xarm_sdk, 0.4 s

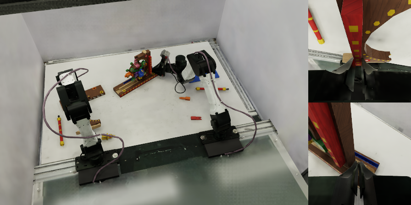R 511 -77 47, 49 87 -4, 87 -49 0, 0. L 205 353 96, -10 4 -99, 23 -97 -6, 12. Camera -595 162 1148, 61 -14 -78, -22 -98 0
right.set_servo_cartesian([511.1, -76.7, 47.3, 178.1, -87.7, 62.5])
right.set_gripper_position(0)
left.set_servo_cartesian([204.7, 353.4, 95.7, -176.3, 5.2, 13.9])
left.set_gripper_position(120)

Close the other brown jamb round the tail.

right.set_servo_cartesian([511.2, -76.7, 47.5, 177.4, -87.8, 63.3])
left.set_servo_cartesian([263.7, 343.3, 124.3, -160.7, -25.6, 4.1])
left.set_gripper_position(0)
